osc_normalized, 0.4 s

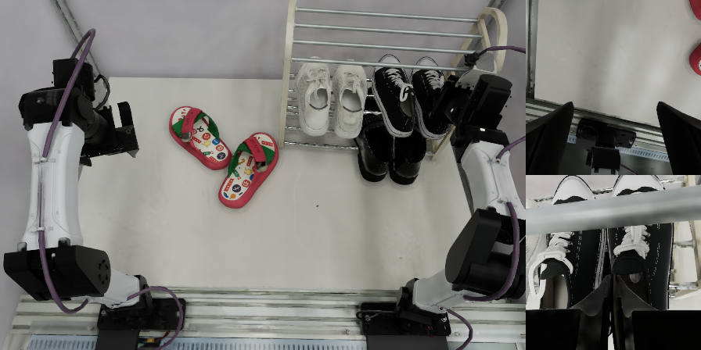R 463 -375 266, 93 5 -36, -2 -98 -20, 4. L 278 357 281, 41 12 -90, 27 -96 -1, 86. Camera -170 26 975, 50 1 -86, 2 -100 0

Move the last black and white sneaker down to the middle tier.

[0.002, -0.001, 0.014, -0.001, -0.007, 0.000, 0.56, 0.000, 0.000, 0.000, 0.000, 0.000, 0.000, -1.00]
